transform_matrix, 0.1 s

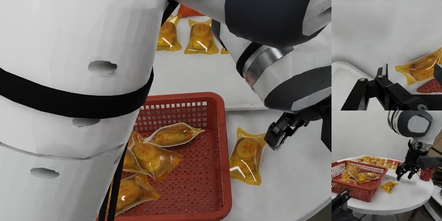R 487 -225 86, 15 19 -97, -79 62 0, 73. Camera -97 -209 855, 61 21 -76, 19 -97 -12
matrix: -0.600 -0.785 0.151 0.487 -0.762 0.619 0.189 -0.225 -0.242 -0.002 -0.970 0.086; gripper: 0.073

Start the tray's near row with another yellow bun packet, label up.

matrix: -0.614 -0.777 0.141 0.488 -0.752 0.630 0.194 -0.224 -0.240 0.013 -0.971 0.086
